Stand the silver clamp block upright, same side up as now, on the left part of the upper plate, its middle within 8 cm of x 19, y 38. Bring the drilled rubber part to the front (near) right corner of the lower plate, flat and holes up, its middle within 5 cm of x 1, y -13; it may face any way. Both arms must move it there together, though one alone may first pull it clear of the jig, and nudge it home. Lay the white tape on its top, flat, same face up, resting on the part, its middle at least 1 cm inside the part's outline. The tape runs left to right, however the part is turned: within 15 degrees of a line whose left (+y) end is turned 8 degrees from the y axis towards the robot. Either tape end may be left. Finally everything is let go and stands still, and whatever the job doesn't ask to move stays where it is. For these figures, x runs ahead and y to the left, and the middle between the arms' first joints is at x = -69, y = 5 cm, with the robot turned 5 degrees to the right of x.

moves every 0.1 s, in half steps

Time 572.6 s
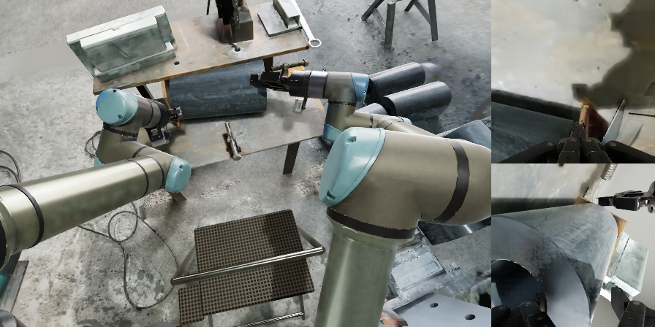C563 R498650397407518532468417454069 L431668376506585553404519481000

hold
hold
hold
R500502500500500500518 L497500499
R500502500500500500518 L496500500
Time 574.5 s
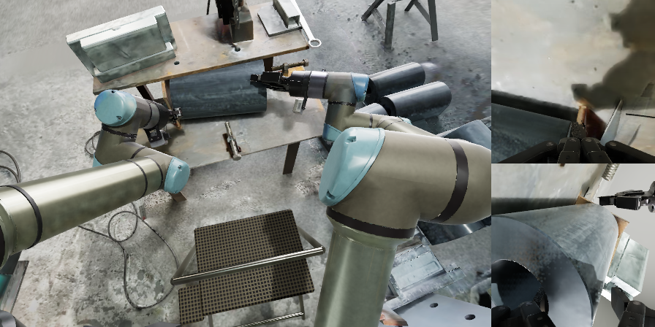C563 R498650397407518532468417453069 L431669375506585553404519481000

L505498502
L503498501
R500498500 L504500500
hold
R500496500 L503500501
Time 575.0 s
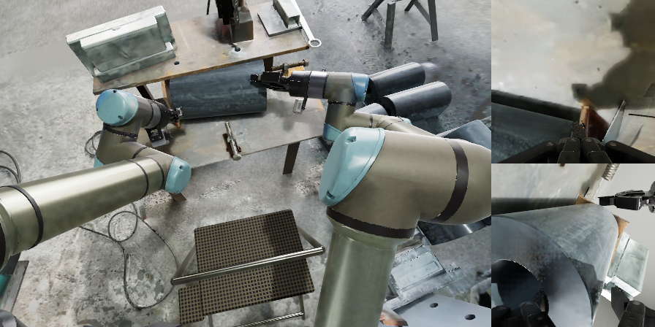C563 R498650397407518532468417454069 L432668375506585553404519481000

R500496500 L503498501
R500496500
R500494500
R500494500
R500494500 L503498501
hold
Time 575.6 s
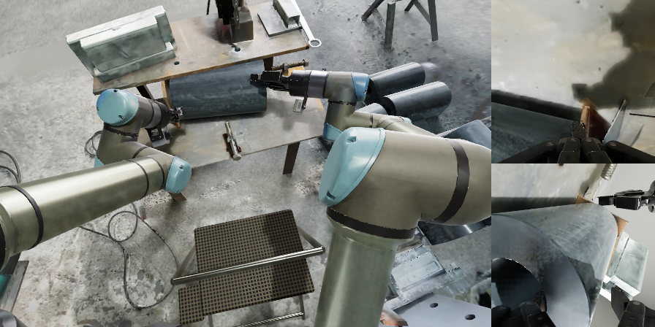C563 R498649397407518532468417454069 L432668375506585553404519481000

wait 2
R500496500
R500496500 L503498501
R500496500 L501498502
R500496500
R500496500
R500496500
R500496500
R500496500
R500496500
R500496500
R500496500
R500496500
R500496500
R500496500
R500496500
R500496500
R500496500
R500496500
R500496500
R500496500
R500496500
R500496500
R500496500
R500496500
R500496500
R500496500
R500494500 L504498503
R500494500 L504498503
R500494500 L505498502
R500492500 L505498502
R500492500 L507498501
R500500500 L500500500
L500500500
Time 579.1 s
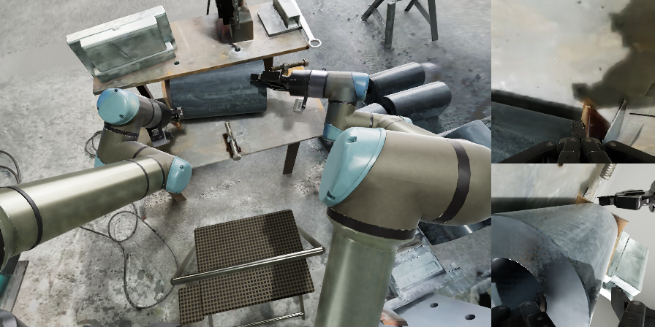C563 R498649397407518532468417454070 L432668375506585553404519481000

R500502500 L489500501
R500504500 L489500501
R500506500 L491500500
R500506500
R500504500 L497502499
